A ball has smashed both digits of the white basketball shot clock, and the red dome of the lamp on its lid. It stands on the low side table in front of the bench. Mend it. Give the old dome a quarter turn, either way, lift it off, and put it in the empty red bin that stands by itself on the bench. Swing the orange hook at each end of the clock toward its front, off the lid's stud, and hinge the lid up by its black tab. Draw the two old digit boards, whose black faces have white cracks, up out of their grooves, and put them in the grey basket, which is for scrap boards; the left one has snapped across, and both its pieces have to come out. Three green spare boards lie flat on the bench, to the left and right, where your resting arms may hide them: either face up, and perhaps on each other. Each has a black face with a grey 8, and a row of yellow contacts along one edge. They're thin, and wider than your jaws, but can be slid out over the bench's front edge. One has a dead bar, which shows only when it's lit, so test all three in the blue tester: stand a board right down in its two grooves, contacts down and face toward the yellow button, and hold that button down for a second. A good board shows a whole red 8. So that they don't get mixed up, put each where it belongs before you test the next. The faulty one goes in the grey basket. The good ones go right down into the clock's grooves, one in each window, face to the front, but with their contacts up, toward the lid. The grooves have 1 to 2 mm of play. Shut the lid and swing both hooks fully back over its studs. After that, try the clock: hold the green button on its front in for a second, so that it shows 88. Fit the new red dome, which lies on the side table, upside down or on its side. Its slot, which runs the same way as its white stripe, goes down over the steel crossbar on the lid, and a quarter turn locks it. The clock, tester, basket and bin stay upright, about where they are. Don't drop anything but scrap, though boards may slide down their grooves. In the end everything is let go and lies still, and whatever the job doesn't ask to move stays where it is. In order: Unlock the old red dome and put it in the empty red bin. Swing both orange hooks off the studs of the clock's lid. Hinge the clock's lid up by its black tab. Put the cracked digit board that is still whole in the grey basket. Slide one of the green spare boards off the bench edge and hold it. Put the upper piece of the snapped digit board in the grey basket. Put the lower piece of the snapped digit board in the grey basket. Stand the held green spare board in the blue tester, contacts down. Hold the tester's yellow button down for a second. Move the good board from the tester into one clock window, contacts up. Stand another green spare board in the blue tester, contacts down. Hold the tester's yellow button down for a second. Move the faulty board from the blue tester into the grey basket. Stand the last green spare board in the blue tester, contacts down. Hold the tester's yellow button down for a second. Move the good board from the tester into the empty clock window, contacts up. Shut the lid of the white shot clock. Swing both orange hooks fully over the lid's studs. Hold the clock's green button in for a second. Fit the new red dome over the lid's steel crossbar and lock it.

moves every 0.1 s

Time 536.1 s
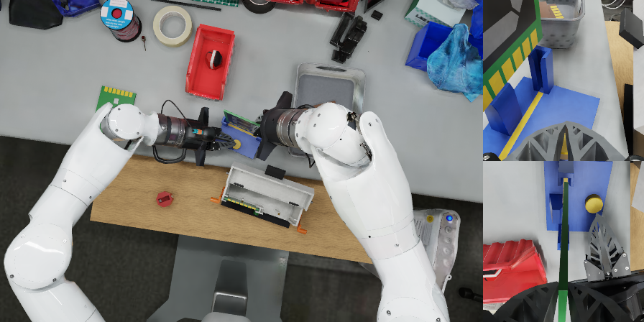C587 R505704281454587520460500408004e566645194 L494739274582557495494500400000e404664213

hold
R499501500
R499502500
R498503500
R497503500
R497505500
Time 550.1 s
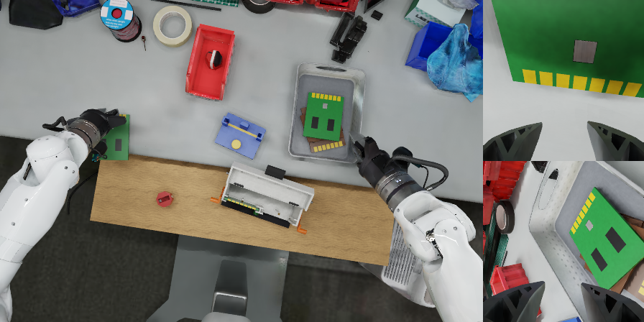C587 R563712276464564568530577443023e601645150 L408743301513580559402518497029e375665182

Re495490502 L496489489516487466495
L491492475516485463500
L485496464514484464500
L482501452512484463500
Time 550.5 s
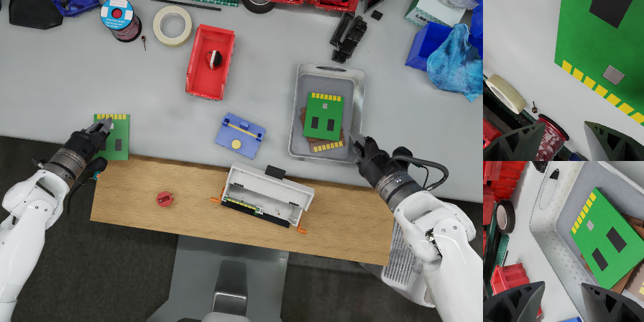C587 R563712276465564568530577443023e600643150 L406738292534551579425565490027e368682156

L480505445511484462500
Re495491502 L476511440508484461500
Re494490502 L474515438506484460500e525525429
L474523444502486463500e523514448
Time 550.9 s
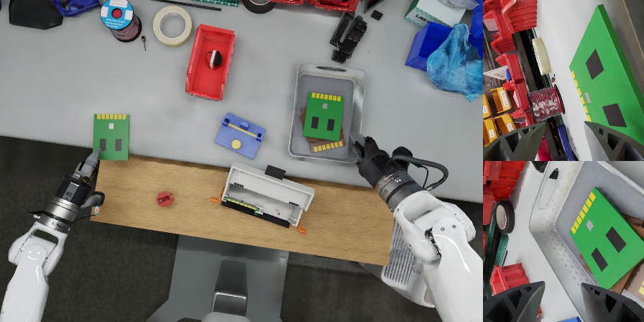C587 R563712276465564568530576443023e599642151 L400740270538520590473596490027e374696128

L475533450498490468500
L482522472498494482500
L490509491499496495500
L498498500
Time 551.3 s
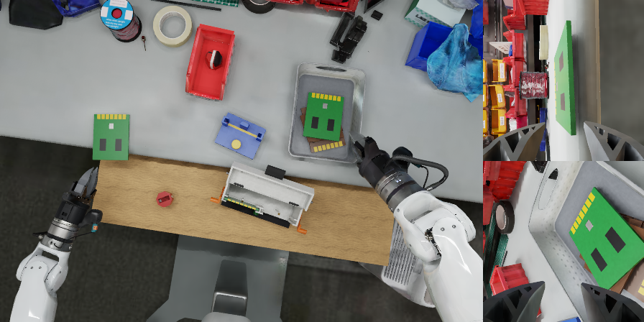C587 R563712276465564568530576443023e599641151 L395748260535514593495599487027e378698120

hold
hold
hold
L502503505507501498500
L505507510514501495500
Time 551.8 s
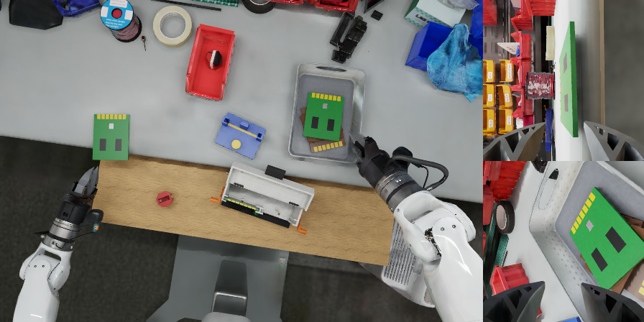C587 R563712276465564568530577443023e599641151 L396749260535507593498600493027e379701122

L506507516510500496500
L505498521505500499500
L506494521
L506497519
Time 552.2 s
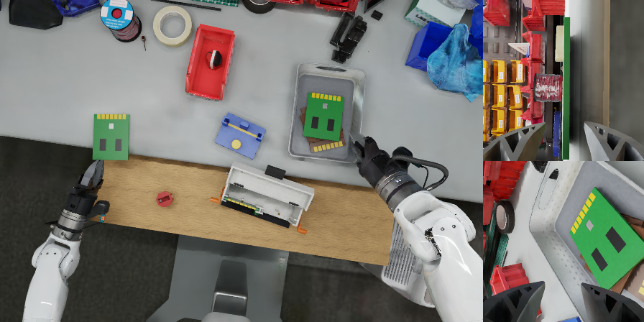C587 R563712276465564568530577443023e599641151 L398750267536500593500600500027e379707128

L504498512500500500473
L502498505500500500473
L501500501500500500486
hold
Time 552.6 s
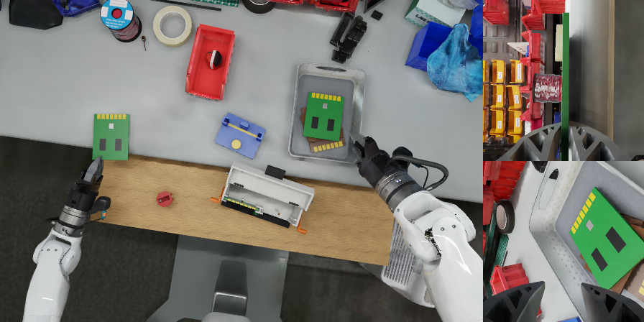C587 R563712276465564568530577443023e599641151 L398749269535500594500600499004e379708129

hold
L501498501
L501499501
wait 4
R488494492495503501507 L499495500
R475489485490506502507 L499490500
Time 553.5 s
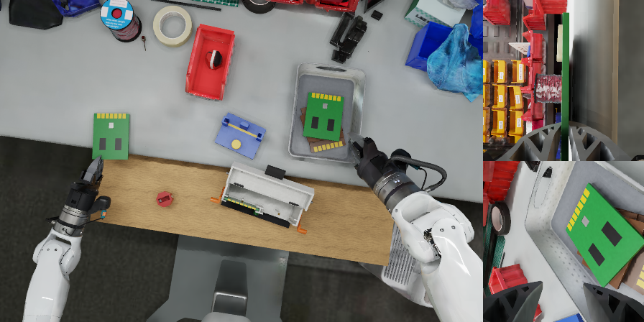C587 R560712274466567566526574438028e597639151 L398748269535500594501600500004e378707129

R457480476485507501500 L509476499496500500496
R448476470481508501500 L519466497492500500496
R443473468481508501500 L542465490483500498496
R444474468481509501500 L557474484475500496496
